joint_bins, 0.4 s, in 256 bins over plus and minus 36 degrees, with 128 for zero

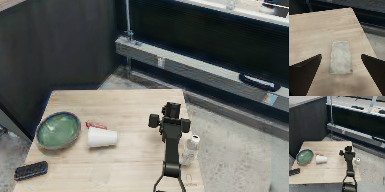R joints -13 131 105 -20 0 0, 588 -135 71, 66 -16 -73, -23 -97 0, 86. Camera 99 37 841, 65 -6 -76, -7 -100 3

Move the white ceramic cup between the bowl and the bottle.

129 128 131 124 127 124 255
